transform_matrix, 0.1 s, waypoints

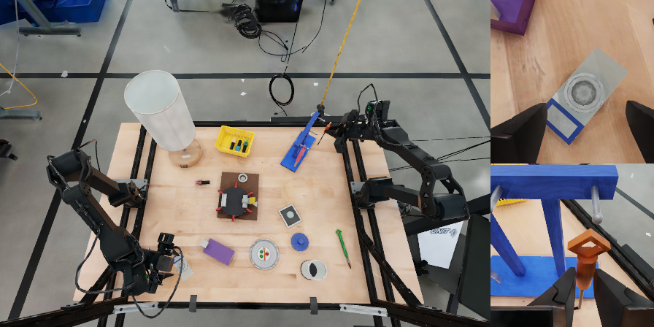R 250 -315 147, 43 70 -58, 85 -53 -1, 12. L -238 263 46, -11 -48 -87, -98 21 1, 56. Camera -253 6 932, 41 1 -91, 1 -100 -1
right matrix: 0.309 0.850 0.428 0.250 0.487 -0.527 0.696 -0.315 0.817 -0.006 -0.577 0.147; gripper: 0.012
left matrix: -0.177 -0.978 -0.111 -0.238 -0.851 0.209 -0.482 0.263 0.494 0.010 -0.869 0.046; gripper: 0.056

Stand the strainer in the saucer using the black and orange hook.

right matrix: 0.313 0.847 0.431 0.255 0.486 -0.532 0.693 -0.317 0.816 -0.007 -0.578 0.146; gripper: 0.000
left matrix: -0.178 -0.978 -0.112 -0.238 -0.854 0.210 -0.477 0.262 0.490 0.011 -0.872 0.047; gripper: 0.055
